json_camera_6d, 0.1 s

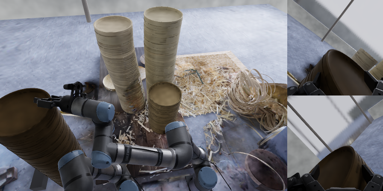R -437 13 711, -96 -17 22, 24 -10 97, 88. L -588 101 628, -1 -63 77, 76 -50 -40, 88. Camera 1320, 0 -67 -74
{"right": {"position": [-0.437, 0.013, 0.711], "rotation": [0.147, -0.980, -0.137, 0.240, -0.099, 0.966], "gripper": 0.088}, "left": {"position": [-0.588, 0.101, 0.628], "rotation": [-0.646, -0.588, -0.486, 0.763, -0.504, -0.405], "gripper": 0.088}}

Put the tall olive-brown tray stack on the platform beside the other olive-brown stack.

{"right": {"position": [-0.439, 0.014, 0.702], "rotation": [0.141, -0.982, -0.126, 0.221, -0.093, 0.971], "gripper": 0.087}, "left": {"position": [-0.583, 0.095, 0.622], "rotation": [-0.647, -0.590, -0.484, 0.763, -0.505, -0.405], "gripper": 0.088}}
